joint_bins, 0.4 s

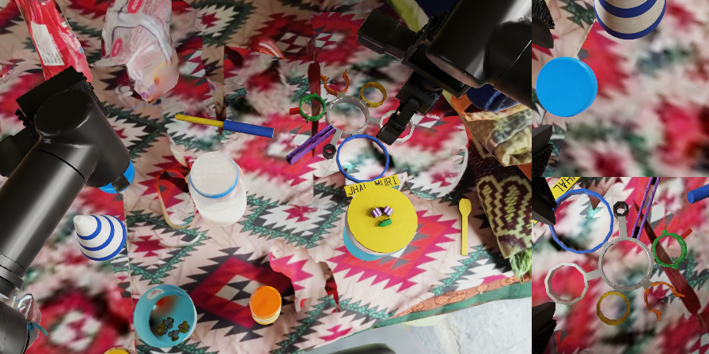R joints -70 -48 75 -86 -44 75 30, 497 -311 90, 10 9 -99, 69 -72 0, 82. L joints -60 19 -67 -59 160 -60 73, 546 213 40, -1 1 -100, 91 42 0, 82. Camera 158 6 865, 34 -8 -94, -23 -97 0

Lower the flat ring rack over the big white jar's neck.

117 136 149 148 131 119 140 255 128 128 128 128 128 129 127 255
